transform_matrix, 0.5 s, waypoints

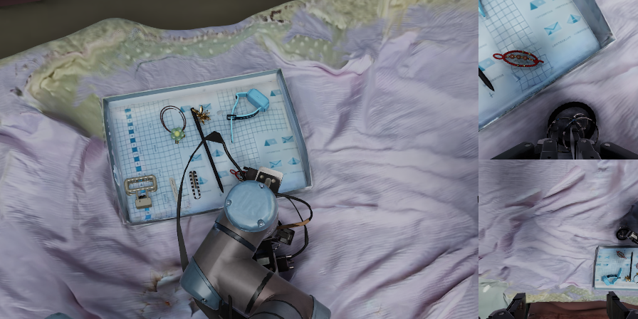R 375 -333 456, 48 2 -88, 0 100 2, 88. L 502 -23 42, 13 -9 -99, -52 -85 1, 17. Camera 126 94 1396, 36 -8 -93, -21 -98 0
right matrix: -0.875 0.001 0.483 0.375 0.012 1.000 0.020 -0.333 -0.483 0.023 -0.875 0.456; gripper: 0.088
left matrix: 0.841 -0.525 0.134 0.502 -0.518 -0.851 -0.088 -0.023 0.160 0.005 -0.987 0.042; gripper: 0.017

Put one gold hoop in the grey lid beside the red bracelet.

left matrix: 0.839 -0.527 0.134 0.501 -0.519 -0.850 -0.089 -0.022 0.160 0.005 -0.987 0.038; gripper: 0.000
